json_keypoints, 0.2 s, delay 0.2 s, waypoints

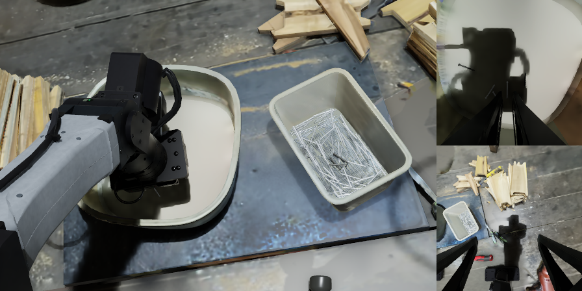R 272 -268 316, 48 2 -88, 2 -100 -1, 98. L 274 222 45, 19 5 -98, 21 -98 -1, 18. Camera 0 0 719, 42 19 -89, 7 -98 -17
{"right": {"points": [214.4, -270.6, 420.9, 271.0, -209.2, 316.4, 273.1, -327.4, 315.0]}, "left": {"points": [250.5, 215.6, 162.1, 277.7, 203.2, 44.4, 269.6, 240.7, 44.8]}}

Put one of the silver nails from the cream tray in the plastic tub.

{"right": {"points": [214.4, -270.6, 421.0, 271.0, -209.2, 316.5, 273.1, -327.4, 315.1]}, "left": {"points": [249.6, 217.8, 155.4, 277.4, 203.8, 38.0, 270.7, 240.9, 38.0]}}
